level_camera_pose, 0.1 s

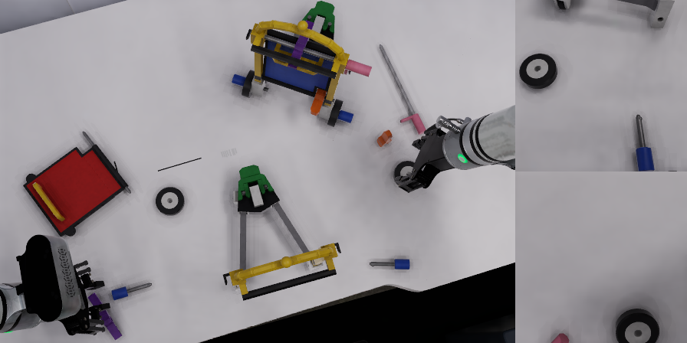R 232 917 259, -23 97 12, -46 1 -89, 58. L -231 928 64, 37 92 14, 31 2 -95, 28. Camera 978, 0 97 26, 100 0 0
R558729315477597512454501411058 L442732266537592514531502405028

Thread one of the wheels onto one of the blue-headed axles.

R560734313477597512453500412059 L446735267537592513531501405029
